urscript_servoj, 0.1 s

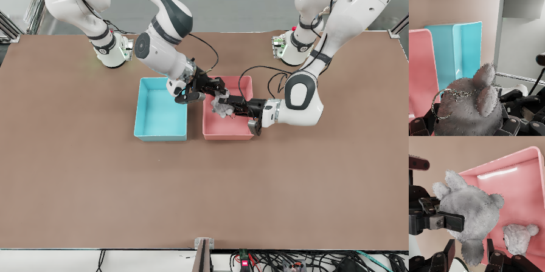R joints 21 17 32 -113 40 152 30, 397 68 256, -6 64 -77, -21 -76 -61, 45. L joints 0 22 -26 -120 -75 116 39, 433 85 222, -30 -90 -32, 3 -34 94, 75. Camera 826 24 936, -34 -2 -94, 0 100 -2
servoj([0.3657, 0.2922, 0.5571, -1.9751, 0.6938, 2.6494, 0.5167]) # right
rq_move(123) # right
servoj([-0.0058, 0.3873, -0.4516, -2.0947, -1.3151, 2.0209, 0.6811]) # left
rq_move(31) # left

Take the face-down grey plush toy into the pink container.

servoj([0.3606, 0.2921, 0.5528, -1.9741, 0.6888, 2.6390, 0.5249]) # right
servoj([-0.0035, 0.3777, -0.4501, -2.1041, -1.3115, 2.0192, 0.6792]) # left
rq_move(151) # left
